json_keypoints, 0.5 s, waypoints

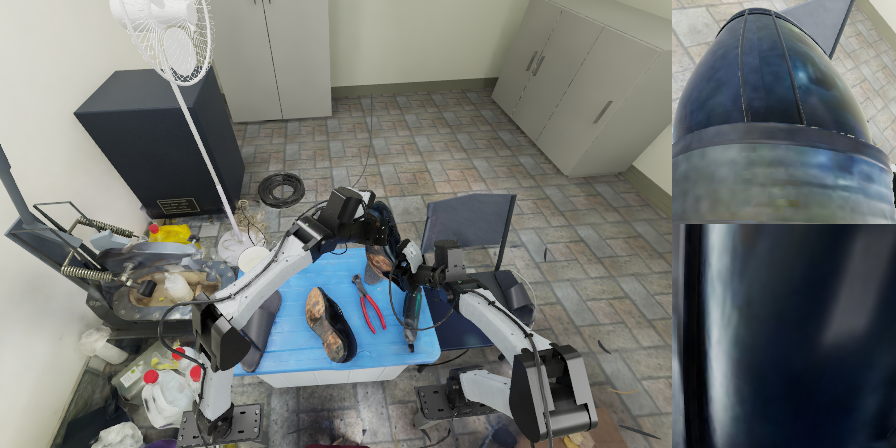R 318 -178 364, 56 68 -48, 74 -67 -8, 44. L 368 -129 499, 46 -69 -56, -55 -72 43, 98. Camera -110 9 1090, 65 -4 -76, -9 -100 -2
{"right": {"points": [251.8, -259.4, 421.7, 294.8, -156.7, 366.7, 342.1, -199.1, 361.5]}, "left": {"points": [312.5, -46.3, 566.4, 335.4, -171.0, 523.9, 400.2, -86.1, 473.6]}}

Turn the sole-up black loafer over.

{"right": {"points": [251.8, -259.3, 421.7, 311.0, -171.2, 364.9, 325.8, -184.5, 363.3]}, "left": {"points": [329.6, -59.3, 566.1, 355.2, -183.3, 523.0, 419.7, -96.8, 474.6]}}
